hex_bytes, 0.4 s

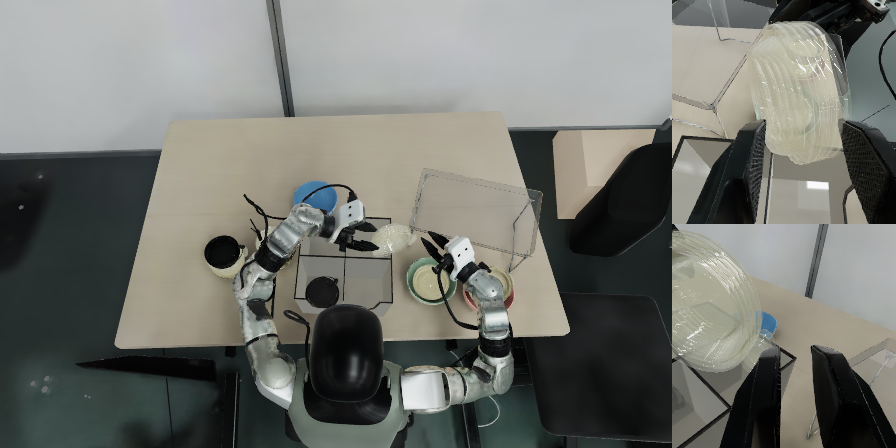R 201 818 437, -61 11 79, 78 -12 62, 17. L 78 798 427, 90 43 -1, 2 -7 -100, 41. Camera 1078, -1 86 50, 100 1 0

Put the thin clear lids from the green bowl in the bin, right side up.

64A86F7FA8935BA811C7C7988967AA7E85CFACBFFF
